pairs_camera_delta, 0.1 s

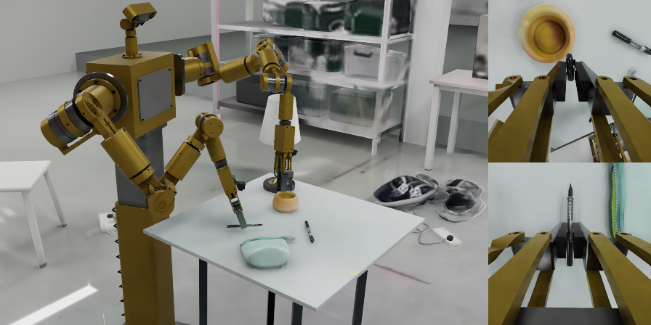R -5 202 1831, 31 88 36, 15 32 -93, 7. L 136 89 1972, -5 99 13, 38 14 -92, 12. Camera 862, 0 -94 -34

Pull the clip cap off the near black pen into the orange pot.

R: rotation rx=+0.1 ry=+0.1 rz=-0.1 grip=-7 | L: position x=+15 y=-2 z=+37 rotation rx=+10.1 ry=+20.8 rz=-6.9 grip=-12
